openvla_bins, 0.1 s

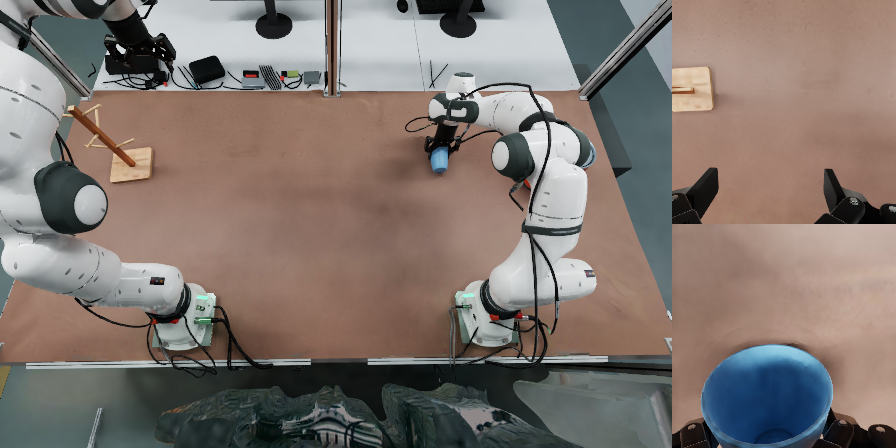R 439 -283 1353, 0 67 74, 100 -1 2, 75. L -495 -416 862, -5 34 94, 99 -7 8, 88. Camera 1167, 1 -38 -93

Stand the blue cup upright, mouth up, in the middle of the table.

128 125 120 128 128 128 98 128 128 128 128 128 128 253
